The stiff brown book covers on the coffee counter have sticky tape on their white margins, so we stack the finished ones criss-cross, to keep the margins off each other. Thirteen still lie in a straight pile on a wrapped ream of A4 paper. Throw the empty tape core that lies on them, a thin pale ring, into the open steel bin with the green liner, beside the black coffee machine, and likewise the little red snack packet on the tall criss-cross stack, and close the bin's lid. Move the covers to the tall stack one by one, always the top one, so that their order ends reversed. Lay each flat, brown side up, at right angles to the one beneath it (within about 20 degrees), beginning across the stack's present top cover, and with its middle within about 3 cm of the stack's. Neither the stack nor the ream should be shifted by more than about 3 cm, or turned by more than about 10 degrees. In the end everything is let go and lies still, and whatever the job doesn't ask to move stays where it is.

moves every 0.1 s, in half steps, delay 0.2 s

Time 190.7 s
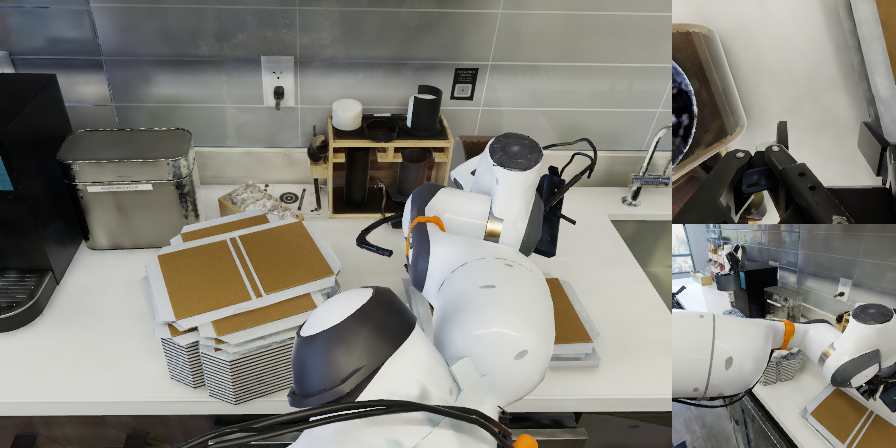C538 R572675456514587547474549417055e513603319

R493524519503494497500
R493518519503494497500
R491516520503494497500
R490516519503494497500
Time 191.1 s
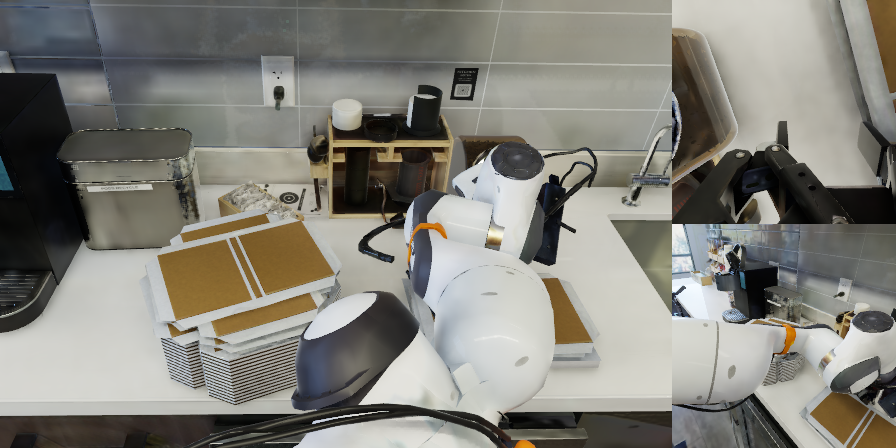C538 R572678455514588546473548417055e513605319

R491518518503494497500
R493516516502494499500
R495512512
R498504507
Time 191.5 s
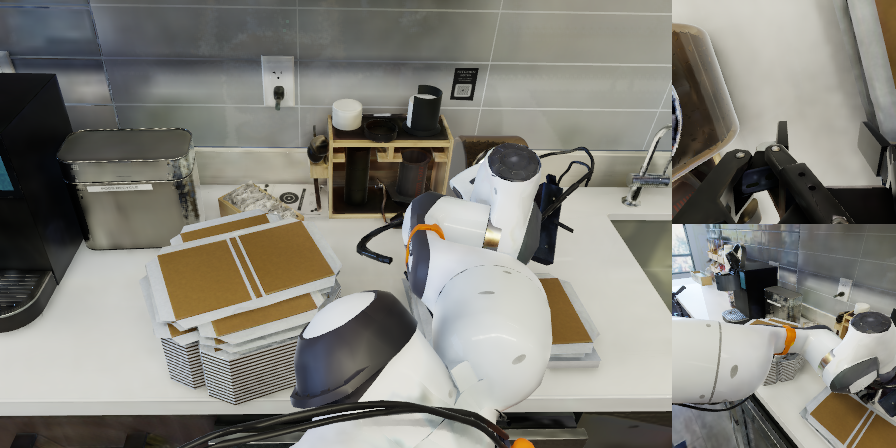C538 R571679457514587547475549417055e513605320

hold
hold
R500496497
R497498497
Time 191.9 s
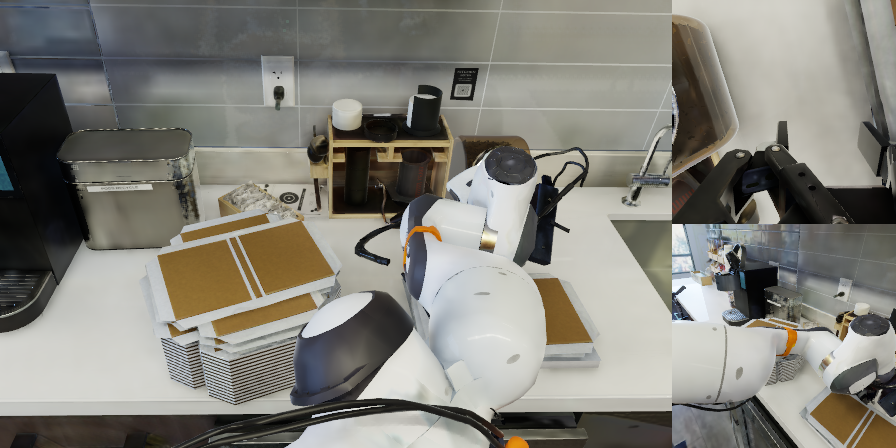C538 R571680458514587548477550416055e513607321

R496500498
R496500498
R497500497
R497500497
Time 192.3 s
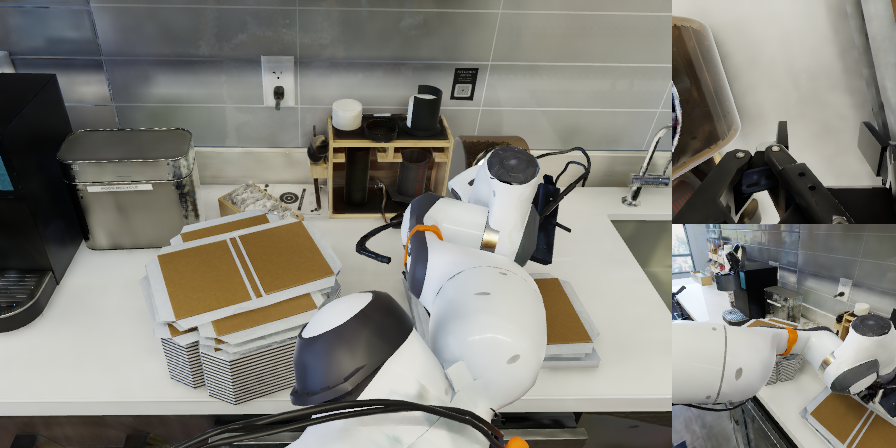C538 R571680458513587548476550417055e513607321

R497500497
R497500497
R498500488
R498500478
R500500469
R501498463
R500496459
R497498456
R494498455
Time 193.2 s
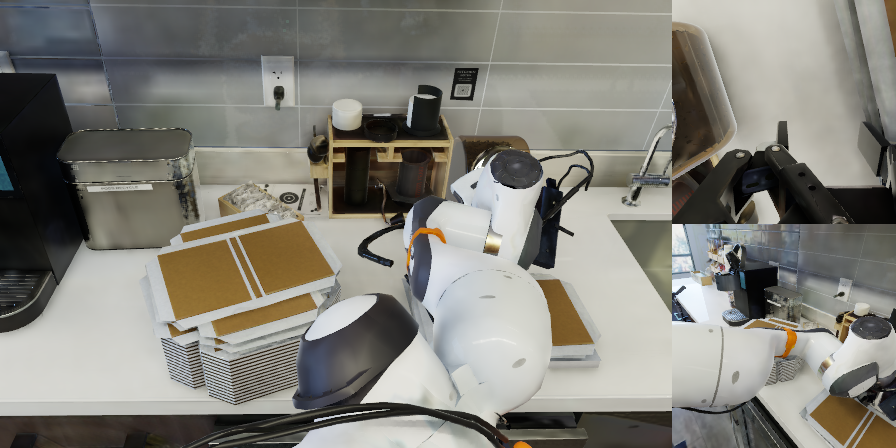C538 R572680456513587548476550417055e514606319

R491498455
R490500454
R490502454
R489500462
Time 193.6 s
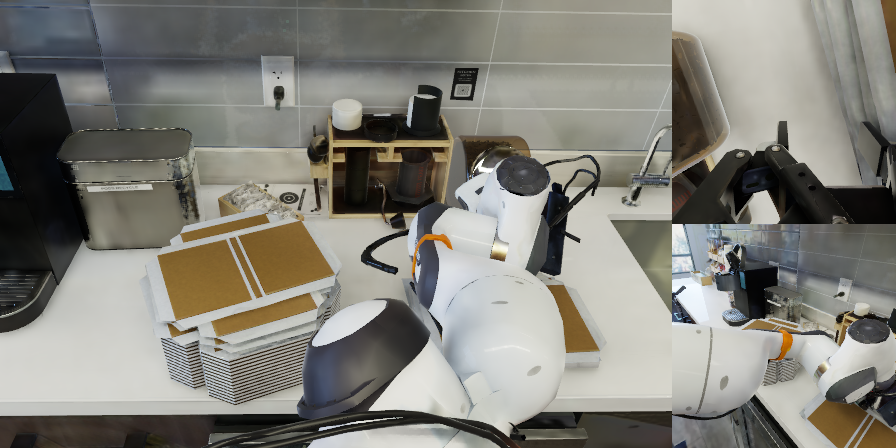C538 R573680452513586549476550417055e515604316

R489498471
R488484479
R489470483
R491454461500498500500
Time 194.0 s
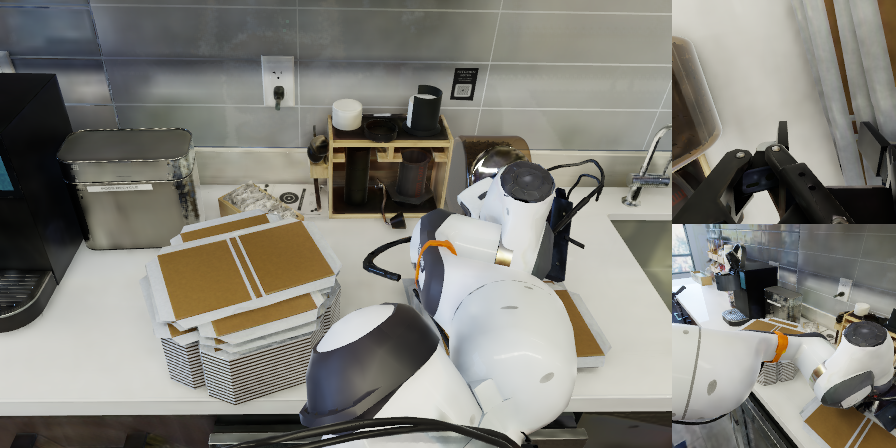C538 R573680449513587548476550417055e516601312

R493438435502496499500
R494454386509486498500
R493476347514478499500
R488500320520470496500e521456306
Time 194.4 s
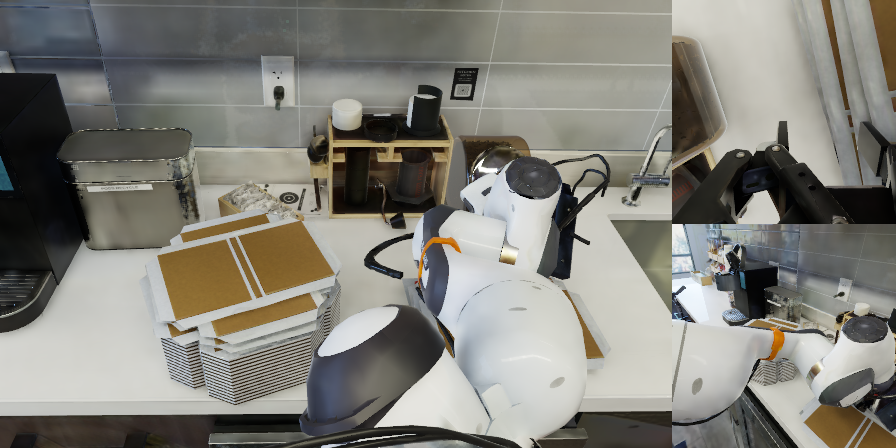C538 R574675445512586550477551417055e517599307

R482512309524466498500e517482291
R475514313526464497500
R468506324529464497500
R466510359532466497500
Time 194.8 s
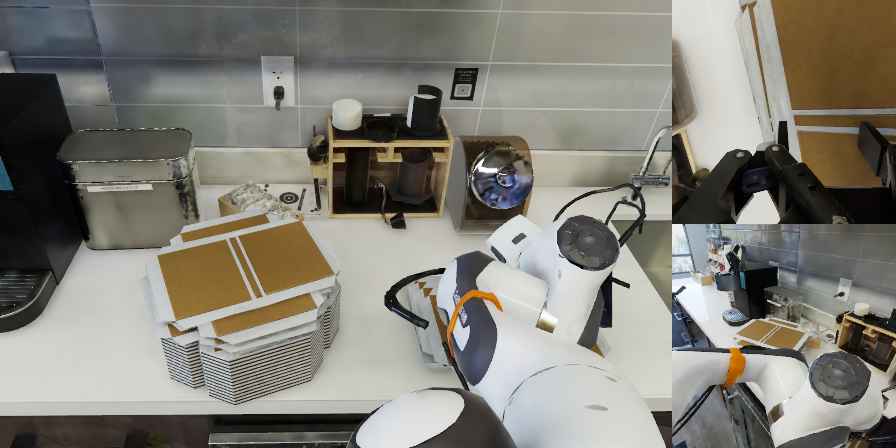C538 R577676420506582557488558419055e520595283

R469516391532468497500
R471528446526478500500
R475538495518484500500
R479516525514490499500
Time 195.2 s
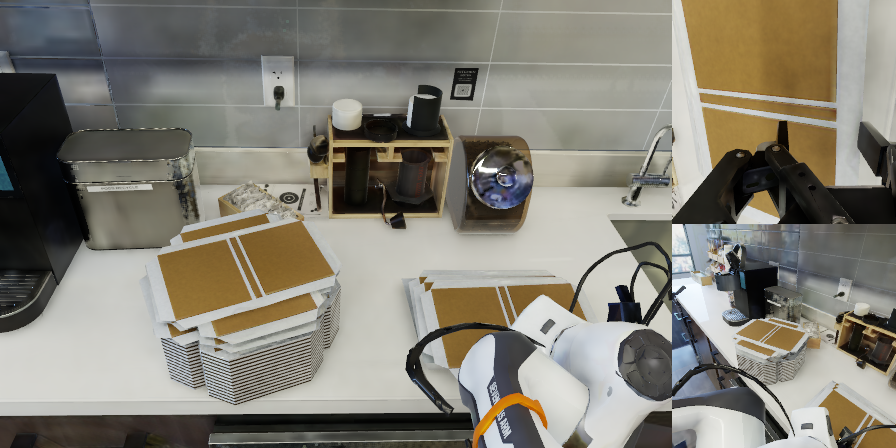C538 R576681395498576565501565424055e520600258

R488498533509494495500
R500486526505498493500
R510480515502500493500
R515480508502502493500
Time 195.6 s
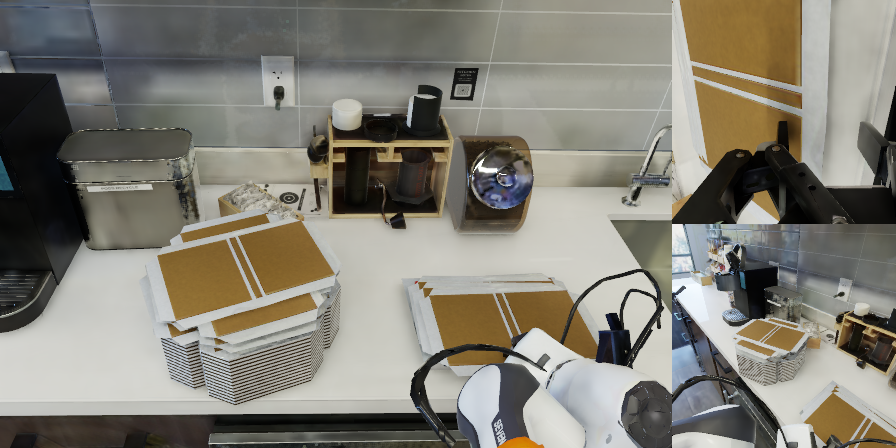C538 R571687395492571570503570429055e521608253

R515482506502502493500
R512484505502500493500
R507488505
R503492503
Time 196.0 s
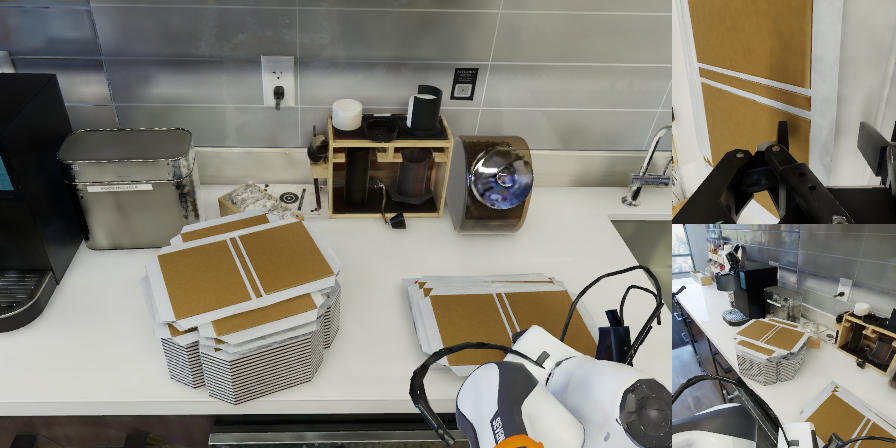C538 R572686396493571570504571429055e521608253

hold
hold
hold
hold
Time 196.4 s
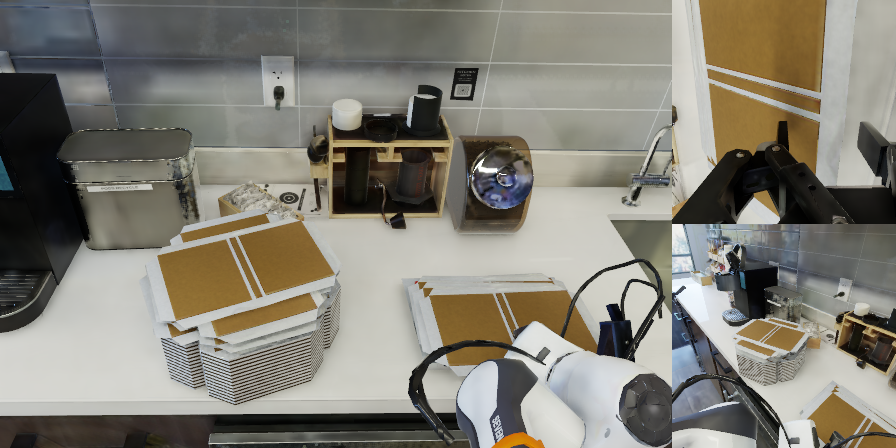C538 R573684396494570571506571430055e521608253

R500502500498502501460
R498502501498502501460
R498502501498502501460
R500502500498502501460
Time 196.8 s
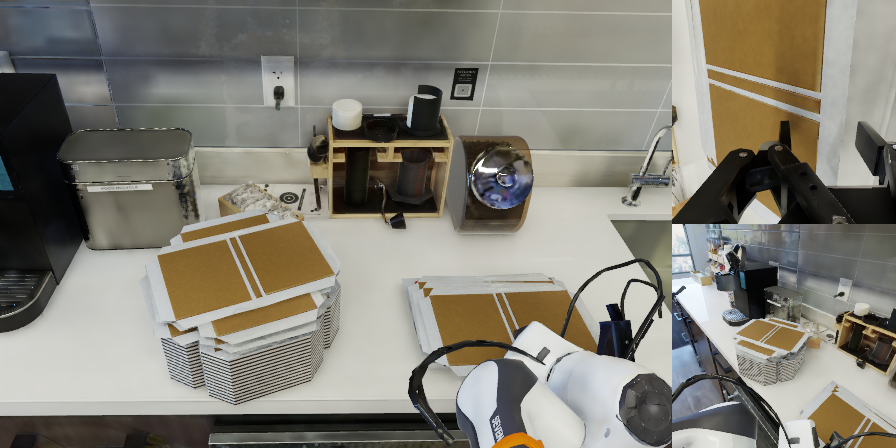C538 R573684396494570571506571430047e521608253

R489484499498502501469
R476466499498500501478
R462436501497500500479
R450414502496500501481
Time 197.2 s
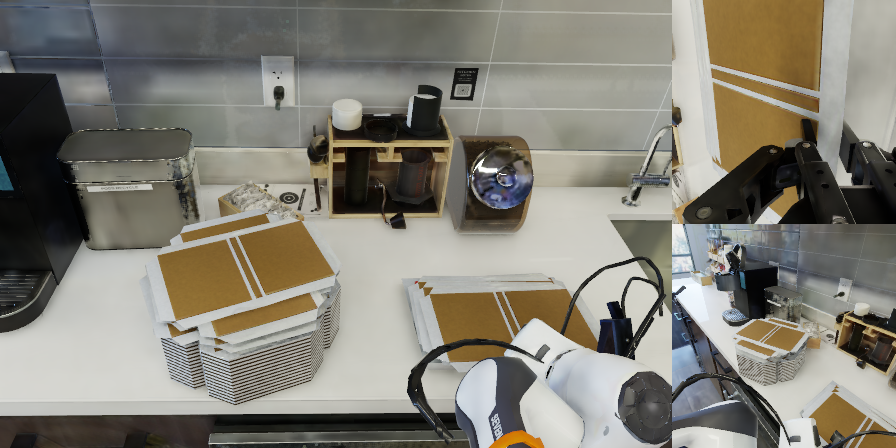C538 R573682397495570572505572431020e521608253

R450386515494498499483
R456366529493498501486
R458360543490498500489
R458360553488498502491
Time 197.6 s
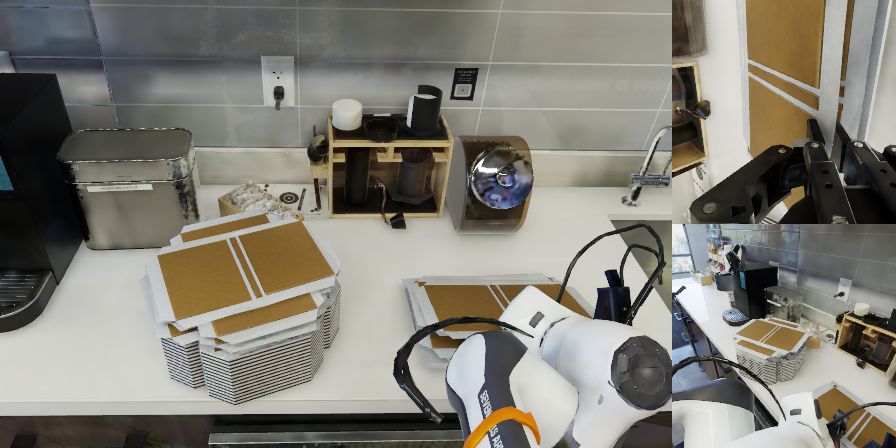C538 R569668402496568573504574432010e519602253

R438366544487504503494
R420366535487512503495
R388374528480530504495
R363388523473544505495
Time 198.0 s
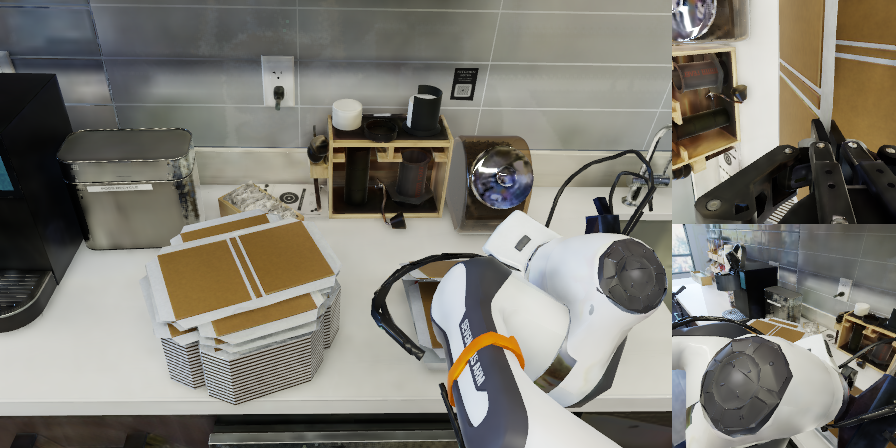C538 R561647411495569572504573431005e516591258

R343402518467556504495
R342412516463562502495
R345426514463568499495
R352436513463572499495
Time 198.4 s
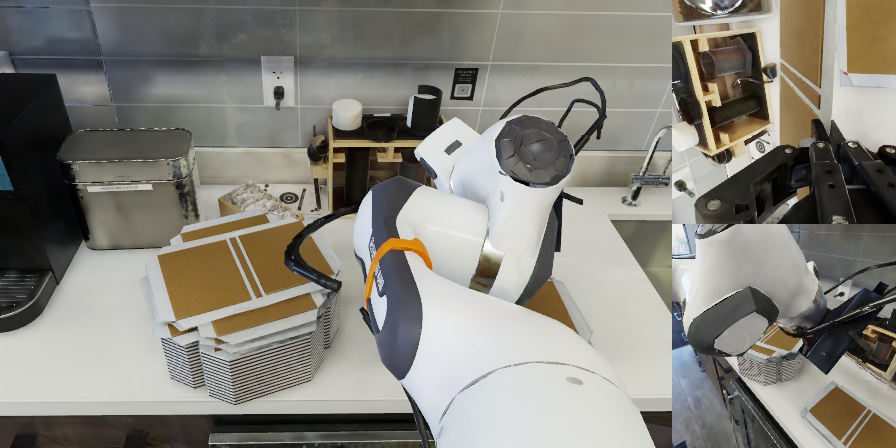C538 R538625419503574568488567427005e503572264

R351452512469578497495
R350460513475580498495
R345472514485580497495
R345474514492580494495
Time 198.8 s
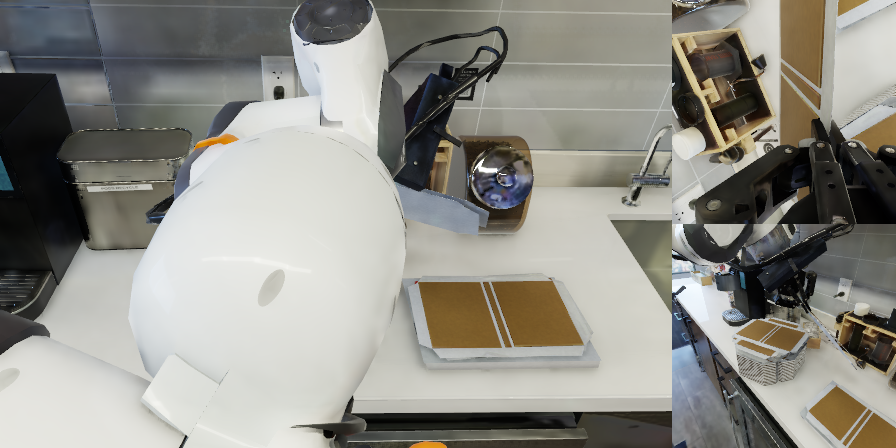C538 R510614423520583552462555426005e478553273

R346478511500580490495
R341480509505580488495
R354488509508574488496
R367496512508568488495
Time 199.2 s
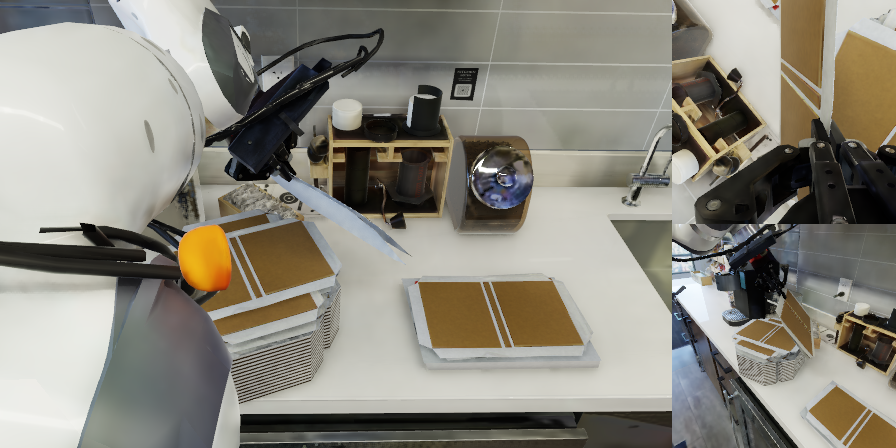C538 R480615425538586535437551442005e461547283

R415518511505546491495
R455536509504528492495
R469550494503516495495
R466554481503508495495
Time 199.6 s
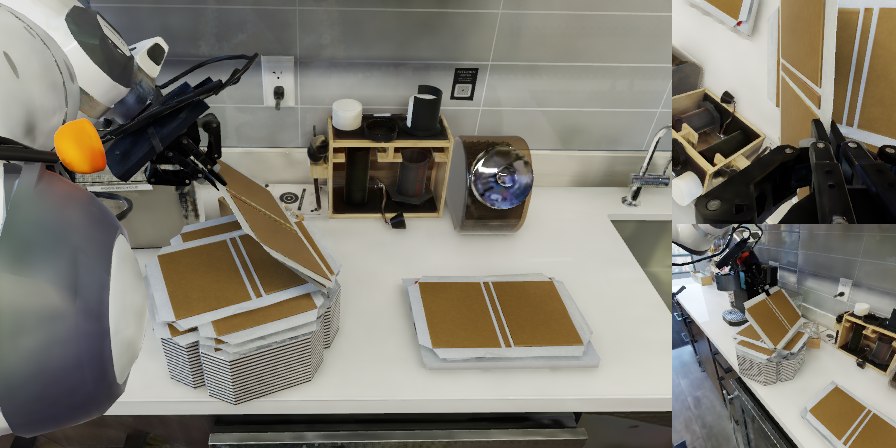C538 R457621425551583524425556464005e450547293

R456566472505504493495
R450578468504500492495
R452586470
R459588472500500497493
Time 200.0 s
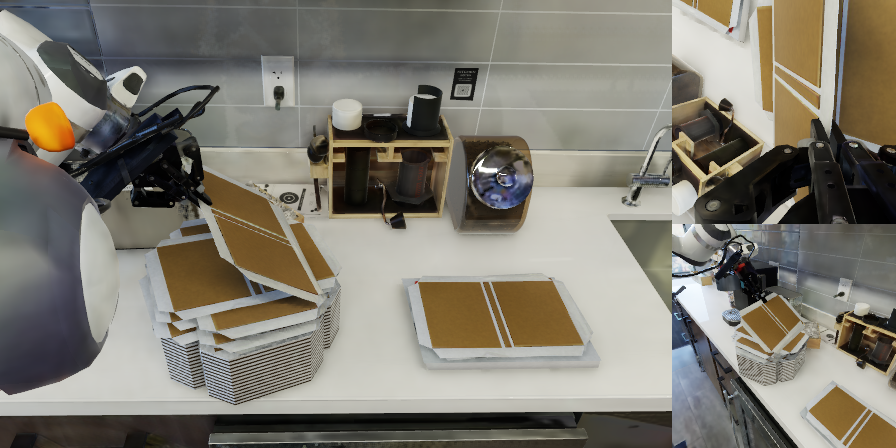C538 R452630424557579523427562470007e445548297

R471582477500500500492
R479574481500500500491
R487564485500500503490
R493556488498500504489
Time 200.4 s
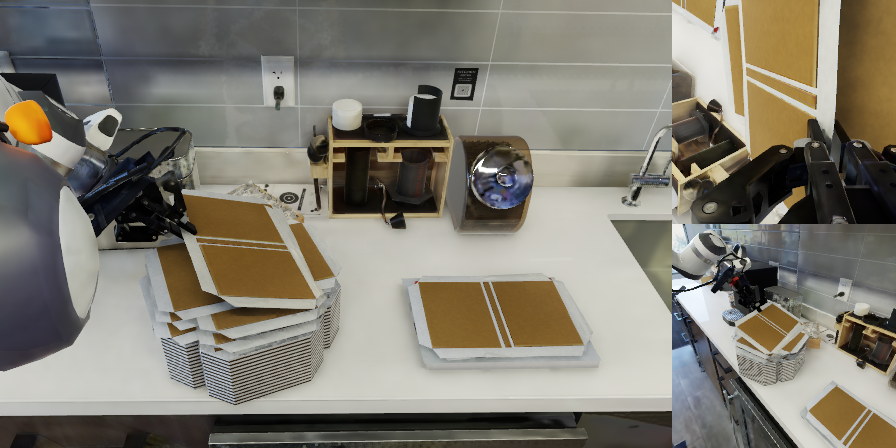C538 R445642421561576525430565471011e442548299

R498544491498500507488
R499538493498500507487
R503524495499500506486
R505516496499502506490
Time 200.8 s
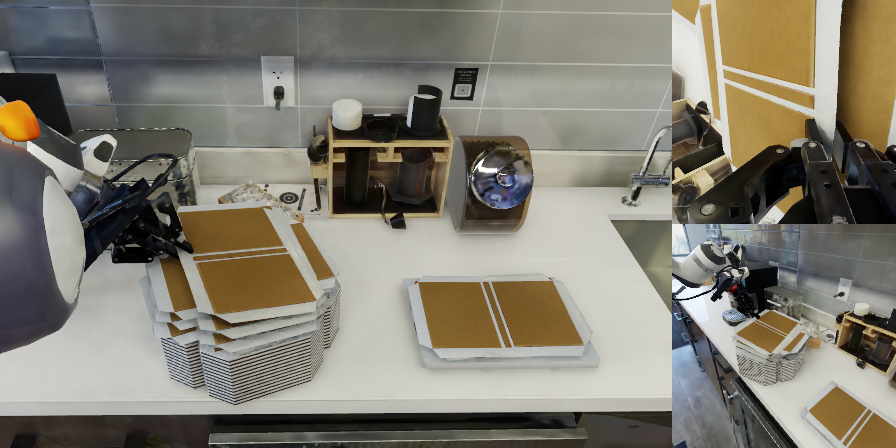C538 R443650420561575525431566471014e439549301

R505508496499502506490
R507506496499502506490
R507504496499502506490
R507504496499502506490
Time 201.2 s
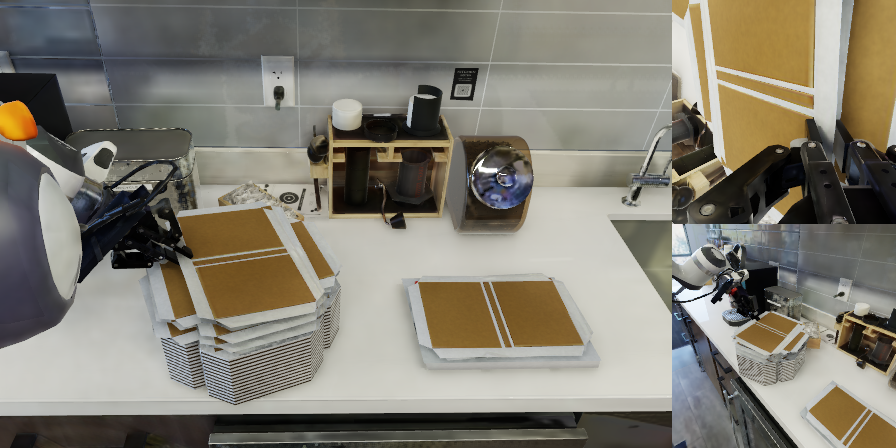C538 R443652420561575525431566471015e439549302

R507504496499502506490
R505504496499500506490
R503502495
R501500494
R499498493
R498498494
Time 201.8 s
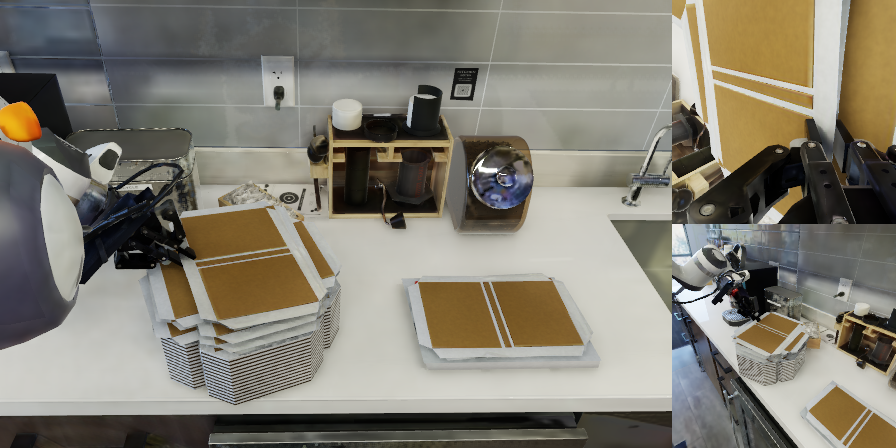C538 R444653420560576525430565471015e439549302

R498498494
R498498494
R496498495
R496498495
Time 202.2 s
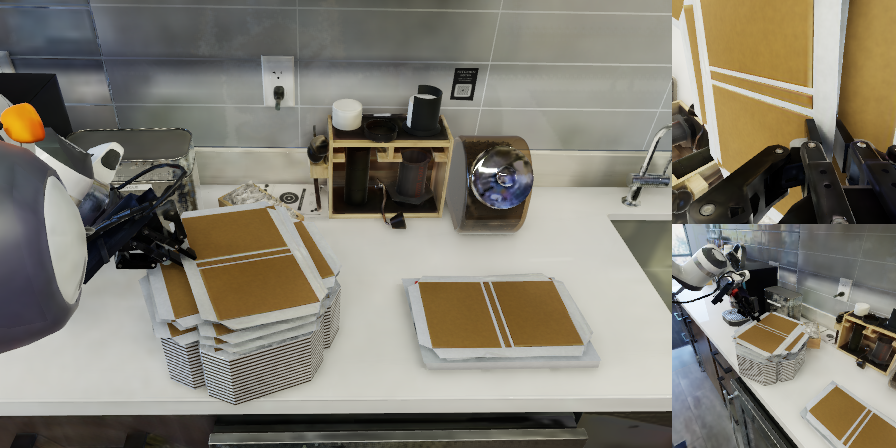C538 R444653420559576525429564471015e440549301

R497500497
hold
hold
hold
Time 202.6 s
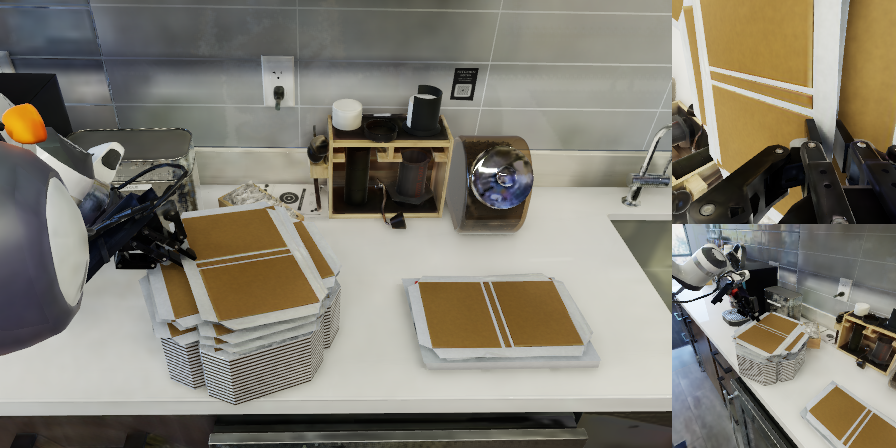C538 R444653420559577525429564471015e440549301

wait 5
R497496500499502498540
R497496500500502500540
R496486501500502500540
R497474505502500499534
R495434509502498496525
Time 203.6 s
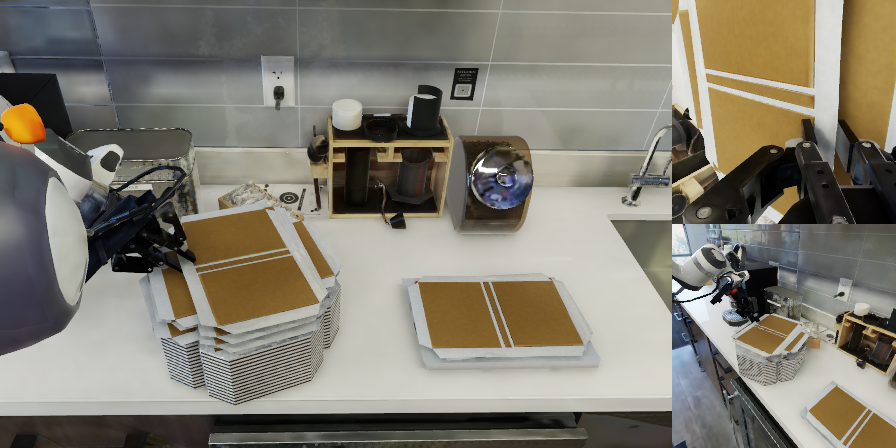C538 R443654418558578523428563471026e440549301

R492400509503496495515
R540384511502468499505
R590380511500442503500
R664408510497414505500e701504373
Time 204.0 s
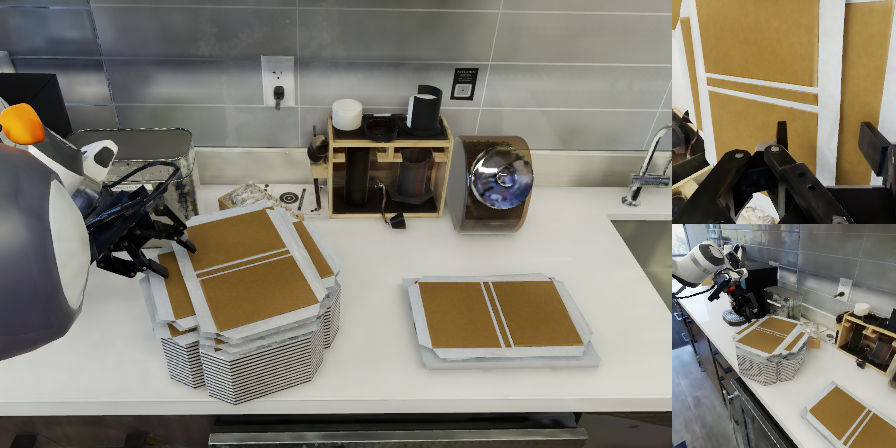C538 R441649417558578523428562469056e443548298

R708438504496396511500e733526359
R664470494498414510500e695532385
R661496497496414511500e681550405
R653506509498414510500
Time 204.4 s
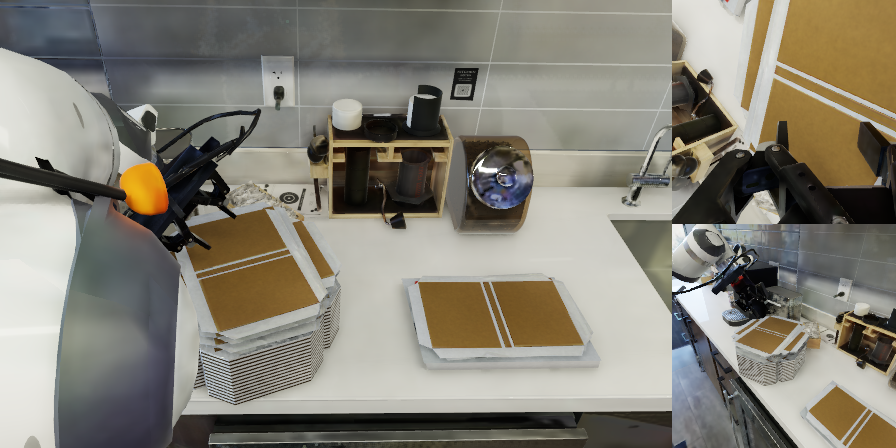C538 R462637419546581537441559445055e460548286

R610502520499434506500
R630508541503444503500
R647516558503450500500
R674526582502460499500
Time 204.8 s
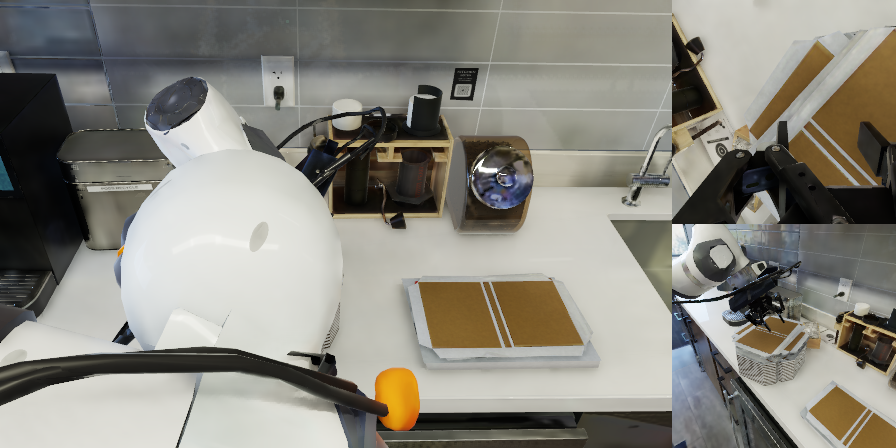C538 R485640418524585546460552424055e483555275

R696534595502468496500
R697542609503480495500
R692548616503490495500
R690552620503496495500
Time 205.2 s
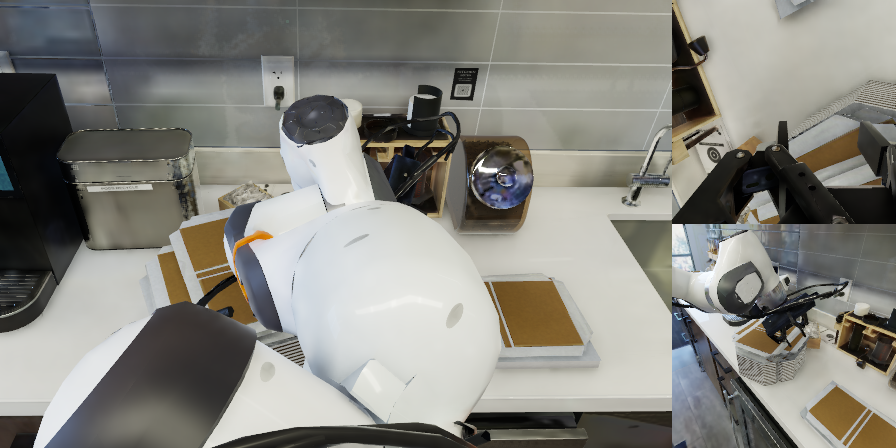C538 R508647425512587548473550417055e497564280

R692556622502500493500
R698560619499502493500
R705566619499504493500
R700568612499504493500e531640638
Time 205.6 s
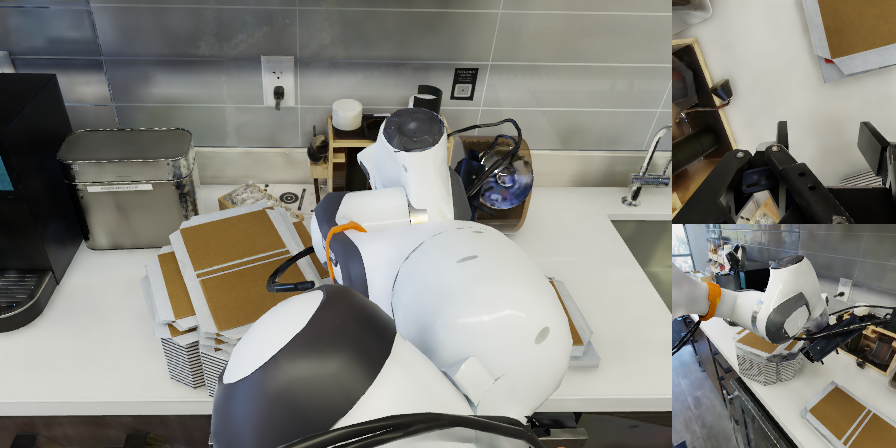C538 R533656439511587549474550417055e508577294

R696572608499504493500e512646643
R656576581498504491500
R619572559498502491500
R578564534498502491500
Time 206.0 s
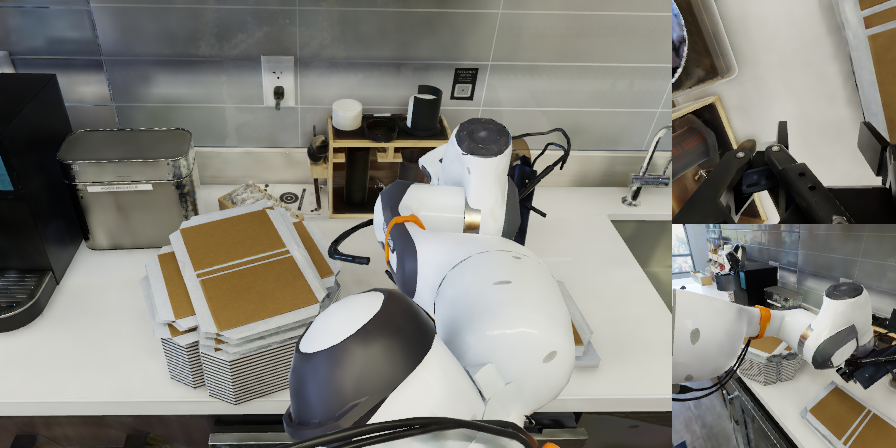C538 R557667453511587548472549417055e514595309

R556554514498502491500
R545538504500502490500
R541524500498502488500
R540508501500500487500
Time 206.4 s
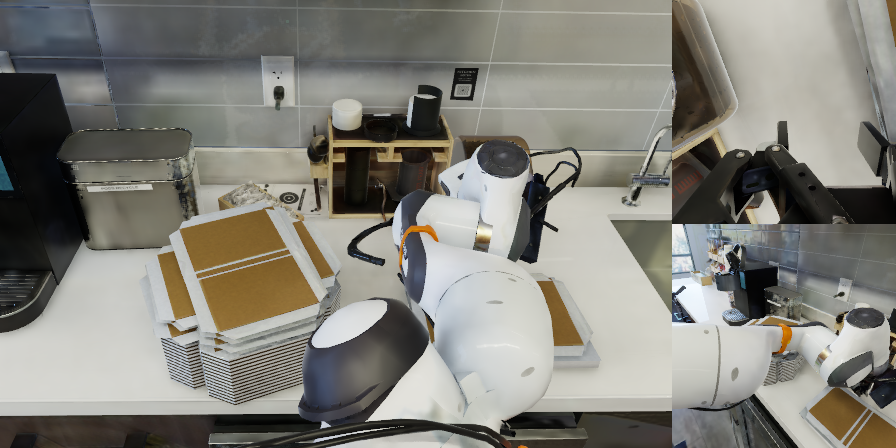C538 R565679458510587548471548417055e514606318

R538498502501500486500
R537494503501500486500
R535494502501500486500
R535494502501500486500
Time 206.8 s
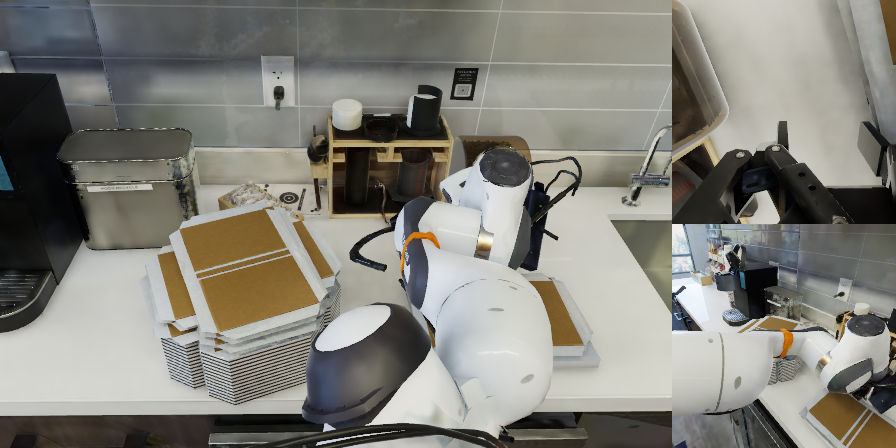C538 R565682458509588547471548417055e515608319

R535494502500500487500
R533494502500500487500
R521496503500500490500
R510496502499500493500
hold
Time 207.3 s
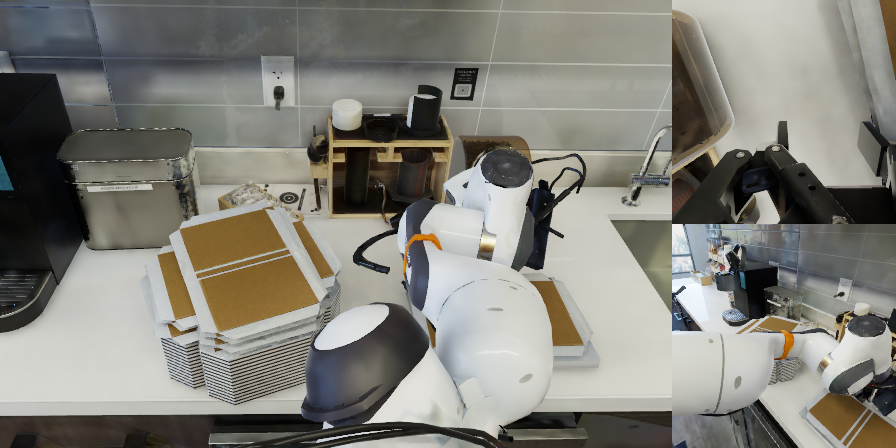C538 R569681458513587548473549417055e514609319

hold
hold
hold
hold
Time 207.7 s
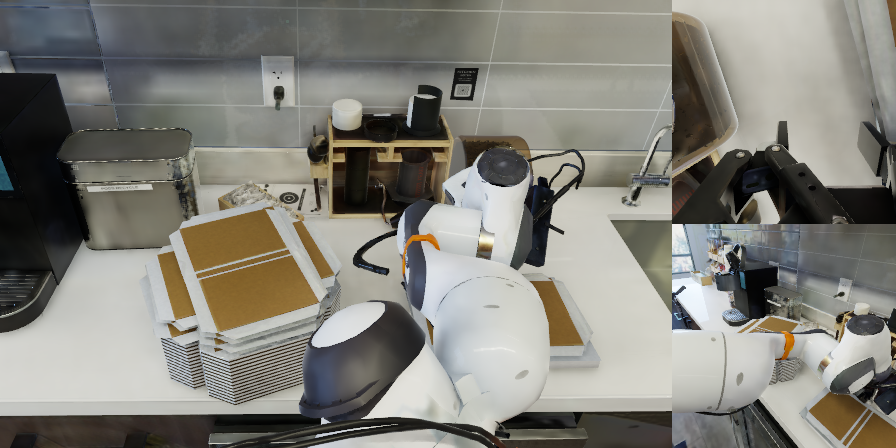C538 R570681459515587548475550417055e514609320

hold
R501500489500504503500
R502500480
R503498469
R499498462
R496498454
R490498451
R488500448
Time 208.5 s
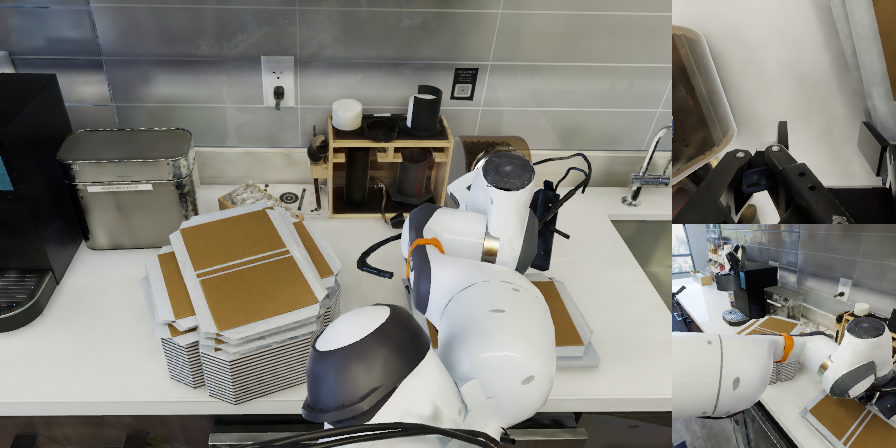C538 R572681456515586548473550418055e515608318

R485500445
R482502444
R482502444
R480500457
